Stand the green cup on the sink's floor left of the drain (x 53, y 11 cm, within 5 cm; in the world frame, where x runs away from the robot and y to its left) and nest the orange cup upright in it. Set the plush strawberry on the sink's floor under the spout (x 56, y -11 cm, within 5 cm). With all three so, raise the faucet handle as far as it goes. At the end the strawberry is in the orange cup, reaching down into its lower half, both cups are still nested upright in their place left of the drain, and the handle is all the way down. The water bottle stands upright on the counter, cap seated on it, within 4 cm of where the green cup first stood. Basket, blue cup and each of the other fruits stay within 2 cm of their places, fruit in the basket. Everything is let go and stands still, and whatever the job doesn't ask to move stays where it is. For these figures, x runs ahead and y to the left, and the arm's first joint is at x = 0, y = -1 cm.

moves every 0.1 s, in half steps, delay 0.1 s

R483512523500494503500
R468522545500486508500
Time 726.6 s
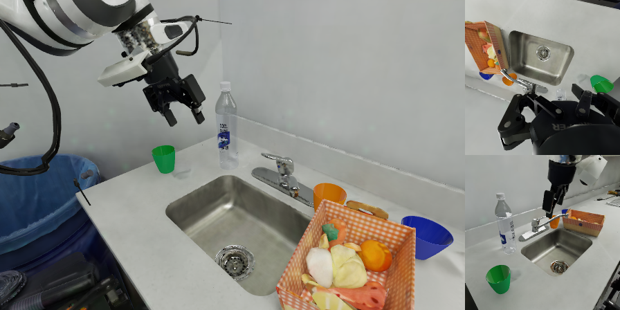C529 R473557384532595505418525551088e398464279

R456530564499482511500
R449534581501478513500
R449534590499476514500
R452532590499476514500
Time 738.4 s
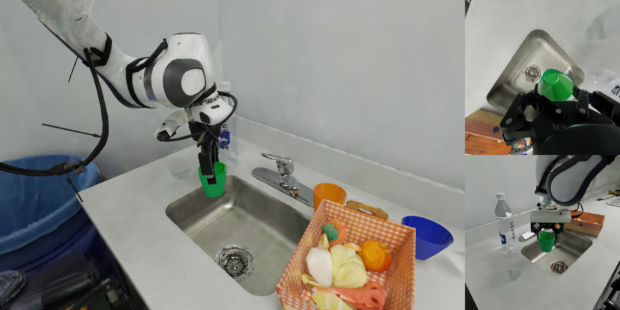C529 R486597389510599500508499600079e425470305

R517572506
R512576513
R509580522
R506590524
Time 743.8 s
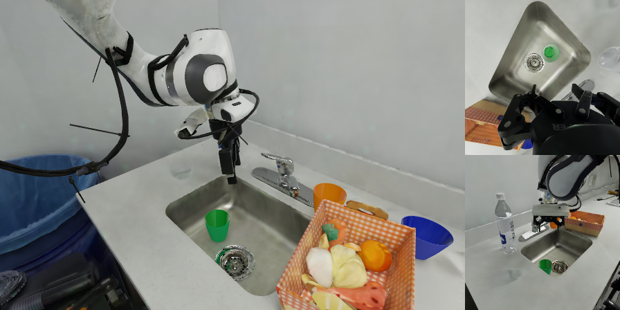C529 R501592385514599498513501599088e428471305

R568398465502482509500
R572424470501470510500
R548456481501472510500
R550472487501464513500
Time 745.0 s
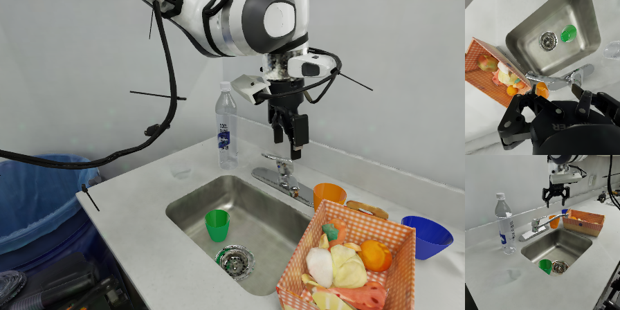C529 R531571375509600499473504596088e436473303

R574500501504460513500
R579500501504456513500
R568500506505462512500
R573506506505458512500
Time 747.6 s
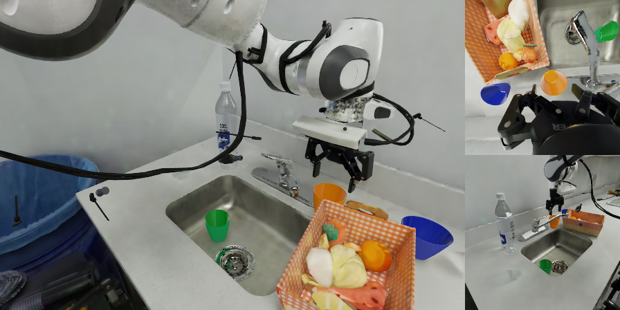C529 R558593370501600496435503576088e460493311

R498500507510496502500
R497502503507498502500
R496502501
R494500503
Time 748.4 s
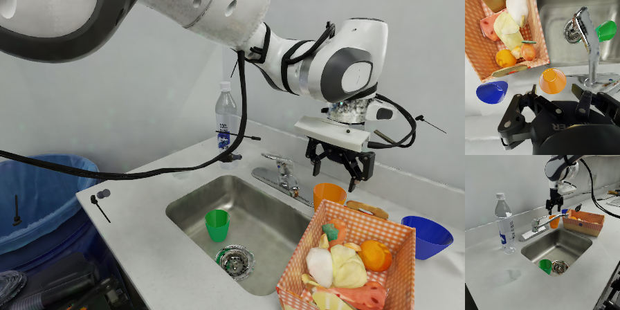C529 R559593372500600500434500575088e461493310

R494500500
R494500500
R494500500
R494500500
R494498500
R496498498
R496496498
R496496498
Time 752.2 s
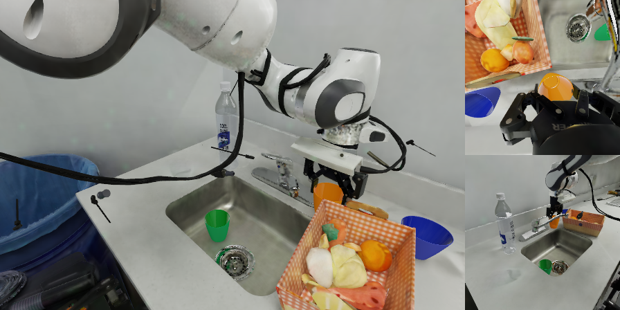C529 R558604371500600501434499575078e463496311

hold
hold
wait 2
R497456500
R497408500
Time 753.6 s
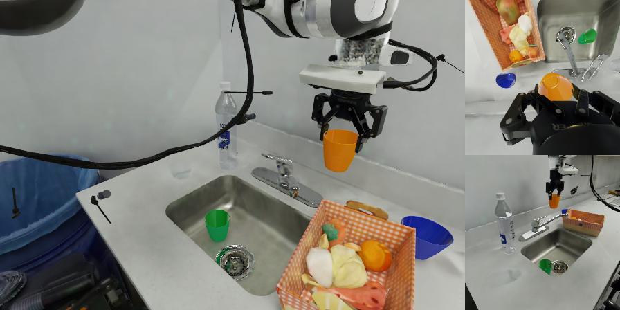C529 R558565373501600502433499574078e456488308

R396440511497528503490
R382468510497532503490
R375484505497532503490
R371492501497532503490
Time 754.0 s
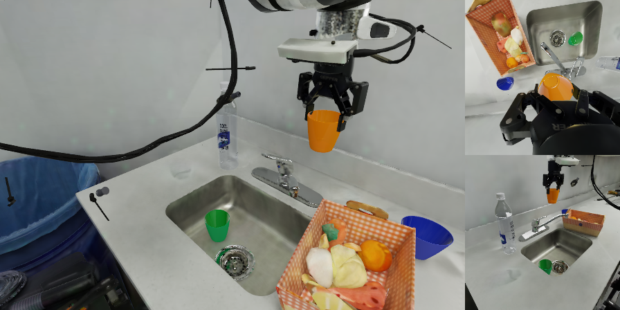C529 R548556377500600502441499581078e450482307

R400494494499526499490
R400496494500526497490
R397498494500528497490
R387500497500530497490
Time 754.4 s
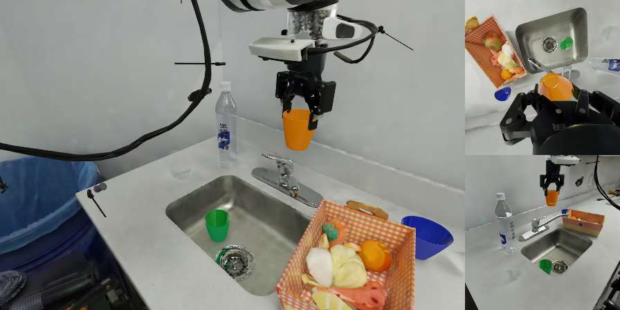C529 R535556380499600500450499587078e442477305

R405498494500524497490
R402498497500526497490
R400500497500528497490
R391502499500530497490
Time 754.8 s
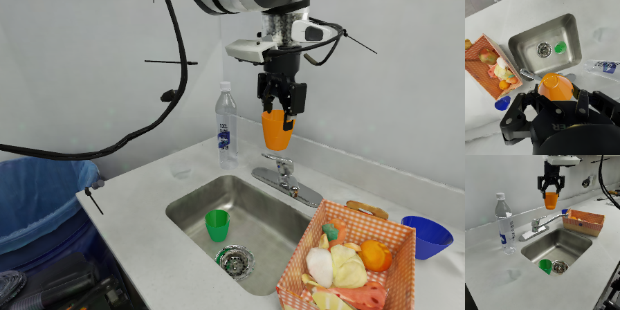C529 R523557382499600500459500591078e436473303

R408500494502524496490
R408508494503526497490
R407518493503530497490
R398526495503534497490
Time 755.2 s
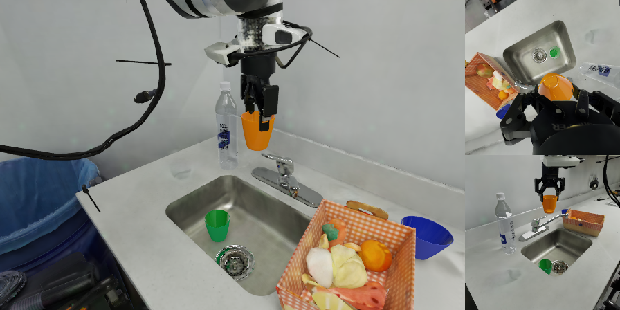C529 R512559385499600500468500595078e430470301

R415522493500528497490
R420532495500522497490
R425544492502518496490
R424558493502516496490
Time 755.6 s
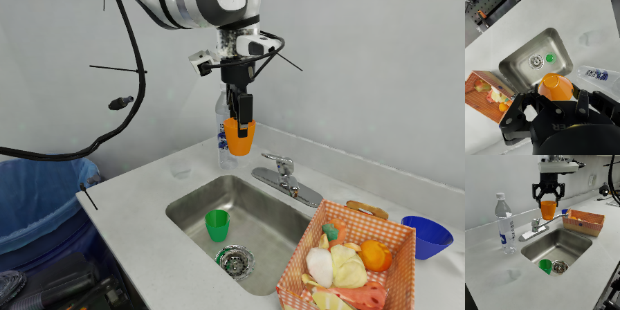C529 R501564388499600500478500598078e426469300

R437546490502514496490
R444554489500510497490
R454560488502508496490
R455574489502508496490
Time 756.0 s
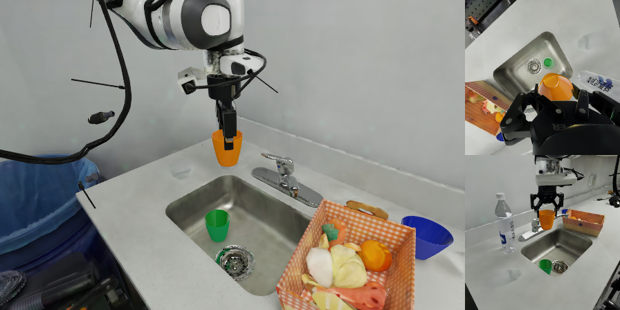C529 R494573389499600500482500598078e425468300

R464560490500508497490
R468568491500506497490
R473574494500506497490
R472586496500506497490
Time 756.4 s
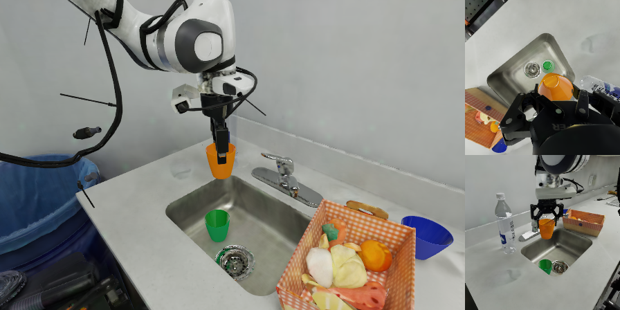C529 R489583390499600501482499598078e425469301

R476570495499506496490
R478572493499506496490
R480576493499504496490
R480580493497504494490
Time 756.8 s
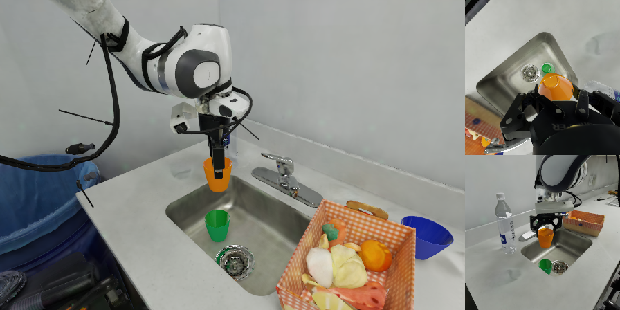C529 R486594391498600501483498599078e428471305

R483568491497504494490
R486562491497504494490
R491552490497504494490
R493544490497504494490
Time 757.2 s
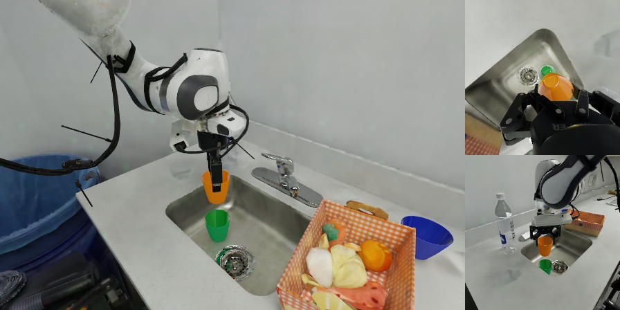C529 R485605392498600501483499599078e432474309

R495538488499504496490
R495532488499504496490
R496526487497504494490
R495520486497504494490
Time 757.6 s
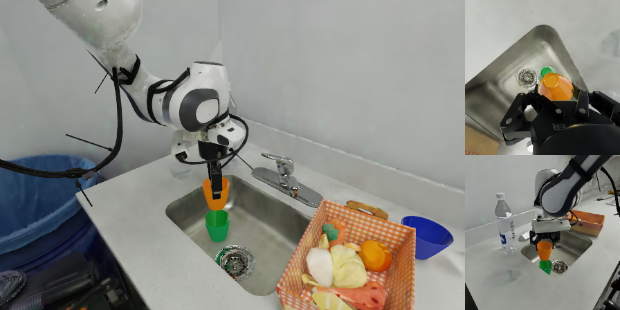C529 R484611392497600501483498599078e435476312

R496518487499504493490
R496518487499504493490
R497518484497504494490
R495512483497504494490
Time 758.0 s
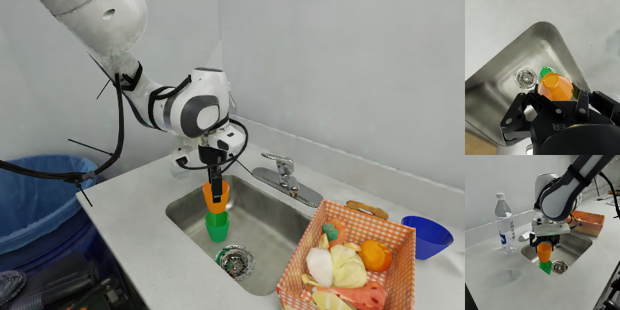C529 R484615392498600501483498599078e436477313

R497506484497504494490
R498500486497504494490
R498498486497504494490
R498498486499504493490
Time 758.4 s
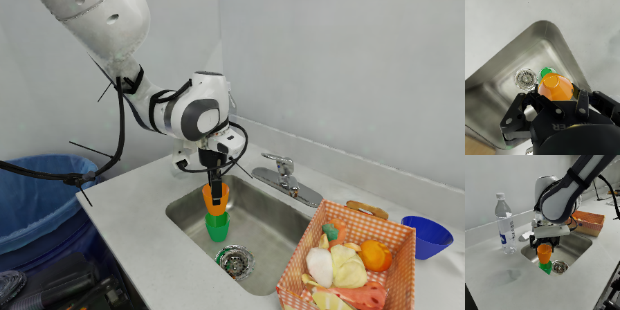C529 R484616392498600501483498599078e437478314

R499498484499504493490
R498498483497504494490
R497498481497504494490
R495498483497504494490
R495498483497504494490
R495498483497504494490
R495498483497504494490
R497498481497504494490
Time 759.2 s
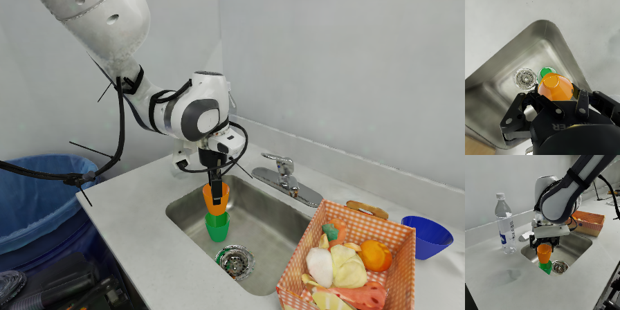C529 R484616392498600501483498599078e437478314

R497496484499504496490
R496492487
R499490490
R499490490
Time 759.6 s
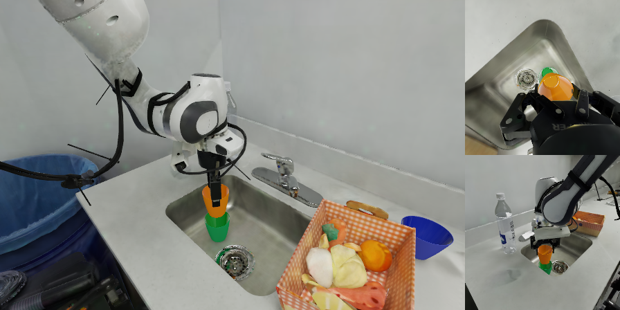C529 R484617391499600501485499599078e436478314

R498490491
R498490491
R498490491
R498490491
R498490491
R498490491
R498490491
R497492494
R499496496
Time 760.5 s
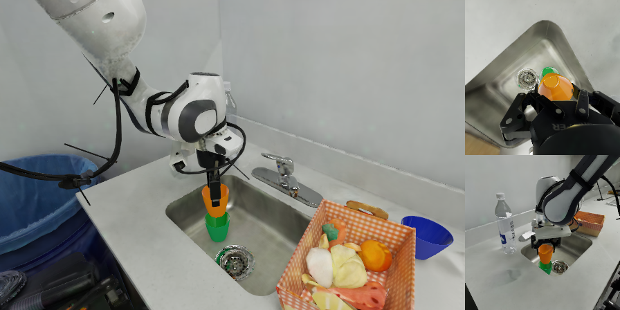C529 R484616391500600501485499599078e435477313

hold
hold
hold
hold
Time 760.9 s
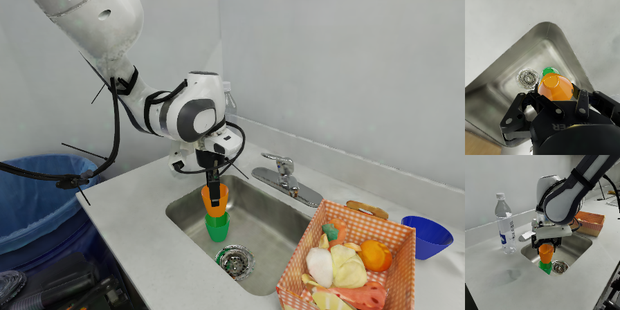C529 R484616390500600501485499599078e435477313

hold
R501524501
R501548501
R500570503
R501580504
R501572507
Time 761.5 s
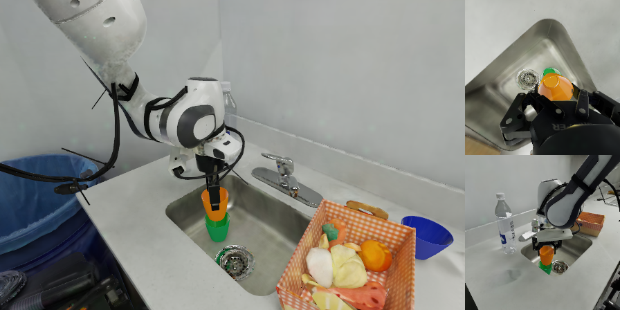C529 R483620389501600501485499599078e436478314

R504562507
R505552509
R507542510
R506538513
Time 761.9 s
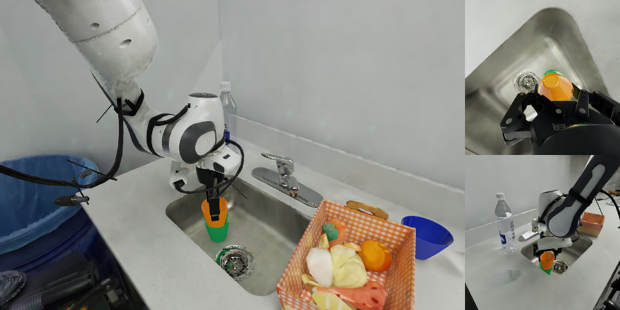C529 R483628389500600501485499599078e439481318

R506532513
R508530515
R509530513
R511530515
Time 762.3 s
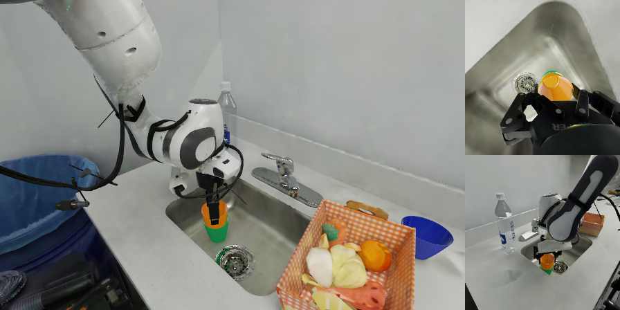C529 R482631388500600501485499599078e440483319

R511530515
R511526515
R509522513
R509518513500500500514
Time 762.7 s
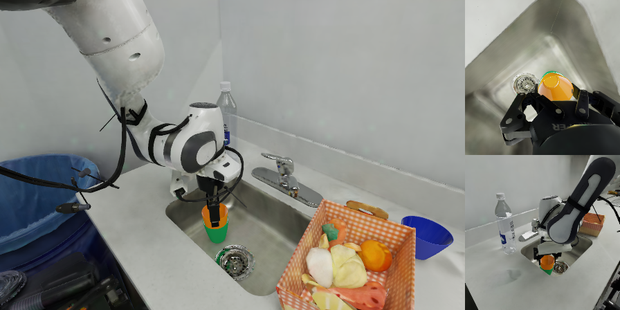C529 R483633388500600501485499599078e441484320

R509514513500500500510
R509512513499500501510
R509512513499500501505
R508512512
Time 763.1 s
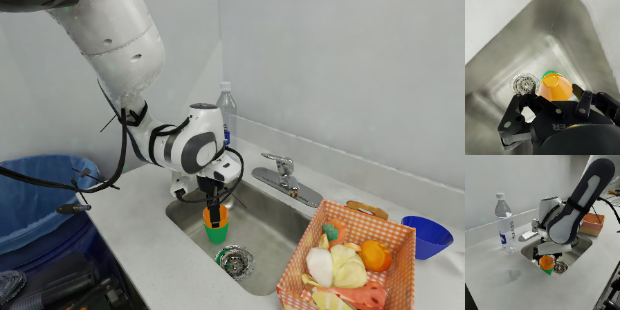C529 R483634389501600501485499599088e441484320

R508514512
R507514510
R507514510
R507514510
R507514510
R507514510
R507514510
R505510506
